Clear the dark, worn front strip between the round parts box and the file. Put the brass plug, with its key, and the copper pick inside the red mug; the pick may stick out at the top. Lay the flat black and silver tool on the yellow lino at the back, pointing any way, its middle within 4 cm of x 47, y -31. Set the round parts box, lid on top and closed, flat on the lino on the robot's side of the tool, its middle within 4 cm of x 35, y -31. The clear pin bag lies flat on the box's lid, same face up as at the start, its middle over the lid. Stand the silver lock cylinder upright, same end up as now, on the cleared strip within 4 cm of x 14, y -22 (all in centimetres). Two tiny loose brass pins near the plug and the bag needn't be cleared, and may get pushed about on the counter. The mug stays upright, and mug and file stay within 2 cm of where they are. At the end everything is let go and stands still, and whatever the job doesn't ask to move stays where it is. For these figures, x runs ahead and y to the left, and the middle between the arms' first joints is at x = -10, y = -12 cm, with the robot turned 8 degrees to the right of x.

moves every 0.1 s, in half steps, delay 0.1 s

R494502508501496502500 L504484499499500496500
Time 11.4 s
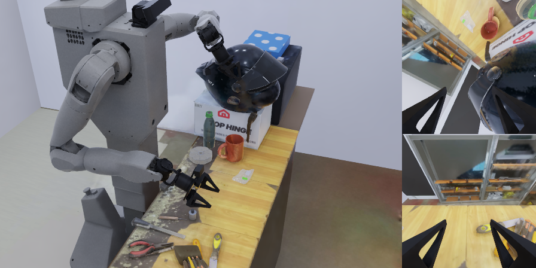C534 R517790568588534468465502406090e368782627 L540726683554582482476535591089e510712796

R490510519501492504500 L505468496497500491500
R481516536503482508500 L507456495494500489500
R471524550504474511500 L507452495493500487500e506464506
R462526560503470514495 L505456496496500489500e505458509
R459526565501468515495 L506452500495500487500
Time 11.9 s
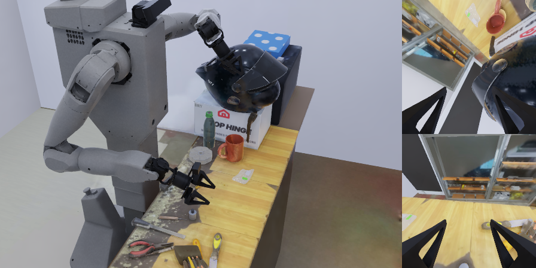C534 R513791576591539483481502402087e362780621 L542718682559578480478539589089e511710796

R469522549500476513500 L508456499495500487500
R470522547500476511500 L504466499497502491500
R465524557500472513500 L503468497497502492500
R472520552500476511500 L501472497497502492500e503472503
R468524547498476513495 L503468497497500491500e504468505
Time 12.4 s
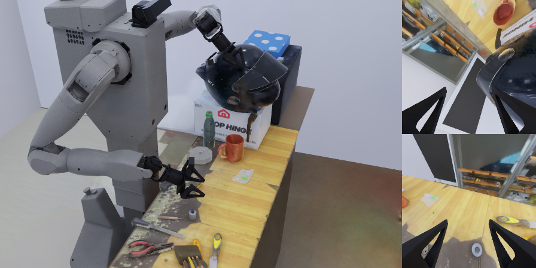C534 R505795591588547506506502400083e351774609 L544709681565572477482544588089e513705796

R465524557498472513495 L504460499499500490500
R469520549498476511500 L504462499499500490500
R467522544495476510500 L505468496497502491500
R462524556496470512500 L505466496497502491500e499476504
R469520549498474511500 L504470499497502492500e498474507
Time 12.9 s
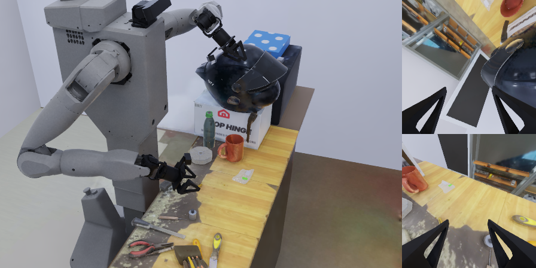C534 R499799604581553524527502404080e346769599 L546702681570567476485547587089e514701796

R468520543495476510494 L504464501499500490500
R465524552493472511494 L506460500498500488500
R469520549495476510500 L503470497497502492500
R470518540493476511500e504484439 L499484498e498480505
R466520548493472509500e510484433 L498496501e494480508
